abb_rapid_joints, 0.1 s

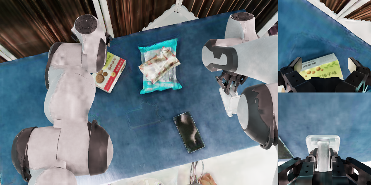R joints -7 48 -7 -107 -2 126 -58, 459 -390 122, -50 -1 -86, 3 -100 -1, 19. L joints -13 72 1 -68 0 146 -92, 731 83 81, 10 -2 -99, 56 -83 7, 85. Camera 252 17 1245, 23 -5 -97, -21 -98 0
T_ROB_R: MoveAbsJ [-6.6,48.1,-7.1,-107.2,-2.3,125.7,-57.9], vmax, fine, tool0;
T_ROB_R: g_MoveTo 19.3;
T_ROB_L: MoveAbsJ [-13.3,72.2,0.7,-68.0,-0.4,146.1,-92.2], vmax, fine, tool0;
T_ROB_L: g_MoveTo 84.8;

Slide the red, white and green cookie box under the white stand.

T_ROB_R: g_MoveTo 0.1;
T_ROB_L: MoveAbsJ [-12.9,72.5,0.2,-68.1,-0.5,146.8,-91.3], vmax, fine, tool0;
T_ROB_L: g_MoveTo 85.0;
